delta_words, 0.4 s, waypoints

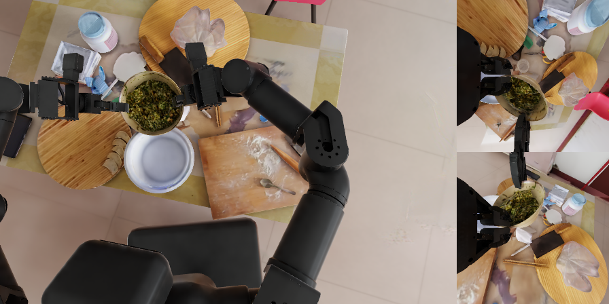R -145 938 322, -43 89 15, 89 38 26, 5. L -339 941 302, 41 89 19, 91 -39 -14, 5. Camera 1152, 0 99 17, 100 0 0

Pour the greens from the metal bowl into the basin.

R left 5 near 2 tipaway 0 close 5 L left 6 up 2 away 3 tipaway 0 close 5
